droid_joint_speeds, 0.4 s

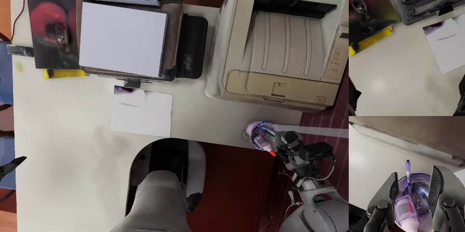R joints -117 -64 135 -128 -33 -28 61, 328 -402 214, 74 26 -63, 29 -96 -5, 36. L joints 120 -64 -163 -128 -4 -42 -80, 259 446 359, 76 -33 -55, -40 -92 -1, 121. Camera 438 -35 747, -14 3 -99, 8 -100 -5

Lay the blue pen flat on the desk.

[0.06, -0.03, -0.13, 0.05, -0.13, 0.02, -0.06, 0.71, 0.00, 0.00, 0.00, 0.00, 0.00, 0.00, 0.00, 0.00]
